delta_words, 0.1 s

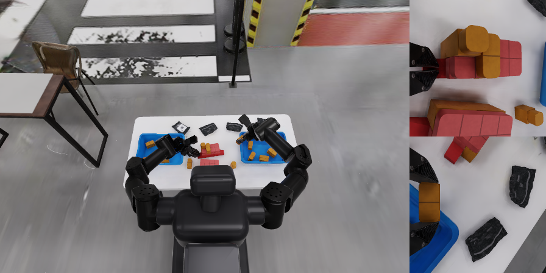R 217 1307 769, -29 90 31, 74 0 68, 57. L -77 1399 700, 56 82 9, 14 1 -99, 4. Camera 1437, -2 86 52, 100 2 0

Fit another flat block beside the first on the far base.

R left 25 up 2 near 5 ccw 10 close 41 L left 4 down 4 near 2 tipnear 1 tipleft 1 close 1
